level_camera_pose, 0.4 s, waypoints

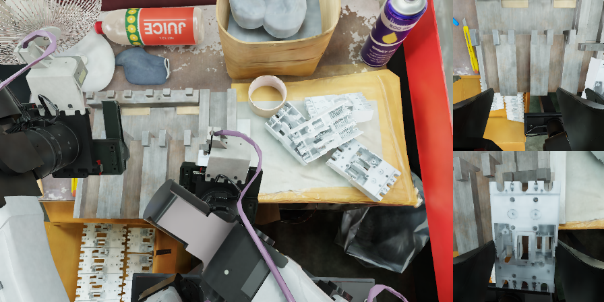R -57 567 64, -8 77 64, 98 16 -7, 75. L -239 469 116, 2 88 47, 100 -1 -1, 87. Camera 706, -7 97 23, 100 7 0
R486642266492577564598516493075 L440617279502588547600499499087

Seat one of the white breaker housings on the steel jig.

R485645266492575566599512499034 L440617279501588548600499499087
